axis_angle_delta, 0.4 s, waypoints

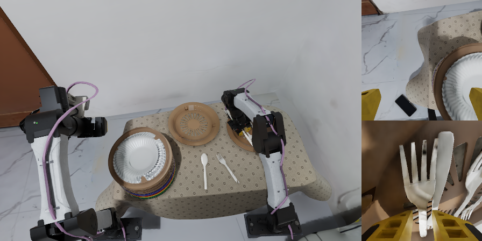R 416 -270 19, -17 -39 -90, 38 -87 31, 21. L 278 362 317, 50 2 -87, 2 -100 -1, 94. Camera -118 43 943, 55 0 -83, -3 -100 -1

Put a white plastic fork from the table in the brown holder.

right position: -2.2 2.2 4.2; rotation: 0.93 -0.29 0.25 4.0; gripper: 2.2
left position: 0.0 0.0 0.0
